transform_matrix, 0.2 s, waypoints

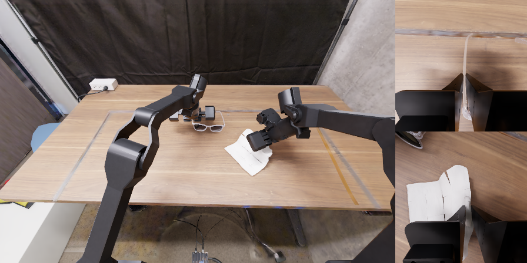R 438 -215 64, 44 16 -88, 42 -91 4, 6. L 572 62 52, 54 2 -84, 2 -100 -1, 1. Camera 28 23 540, 69 2 -73, 2 -100 -1
right matrix: 0.796 0.415 0.440 0.438 0.385 -0.909 0.162 -0.215 0.467 0.040 -0.883 0.064; gripper: 0.006
left matrix: 0.840 0.023 0.542 0.572 0.015 -1.000 0.019 0.062 0.542 -0.007 -0.840 0.052; gripper: 0.001

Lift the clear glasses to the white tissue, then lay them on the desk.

right matrix: 0.850 0.306 0.429 0.458 0.271 -0.952 0.143 -0.243 0.452 -0.005 -0.892 0.039; gripper: 0.000
left matrix: 0.840 0.043 0.541 0.577 0.034 -0.999 0.028 0.062 0.541 -0.005 -0.841 0.045; gripper: 0.000
